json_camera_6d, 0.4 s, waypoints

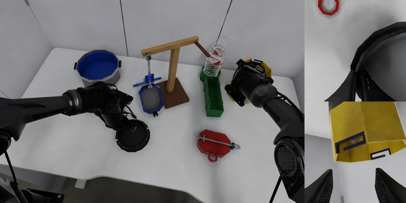R 370 -89 680, 58 -15 80, -59 -76 29, 47. L -117 93 688, 3 49 87, 91 35 -23, 5. Camera 716, 0 -53 -85
{"right": {"position": [0.370, -0.089, 0.680], "rotation": [-0.563, 0.636, 0.528, -0.586, -0.757, 0.288], "gripper": 0.047}, "left": {"position": [-0.117, 0.093, 0.688], "rotation": [0.419, -0.799, 0.432, 0.907, 0.352, -0.230], "gripper": 0.005}}

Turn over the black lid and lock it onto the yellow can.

{"right": {"position": [0.319, -0.035, 0.657], "rotation": [-0.874, 0.215, 0.437, -0.135, -0.969, 0.206], "gripper": 0.048}, "left": {"position": [-0.094, 0.073, 0.622], "rotation": [0.512, -0.852, -0.108, 0.758, 0.508, -0.410], "gripper": 0.000}}
